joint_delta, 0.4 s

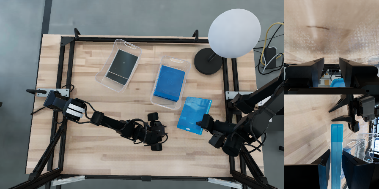R joints 51 65 39 -44 39 -28, -108 -241 139, 17 68 -71, 24 67 70, 14. L joints -20 135 81 15 -21 -17, -138 -95 16, 10 -80 -59, 99 12 0, 30. Camera -146 25 1012, 20 0 -98, 2 -100 0

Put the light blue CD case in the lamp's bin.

R445377528391470427486 L499478491496497501510
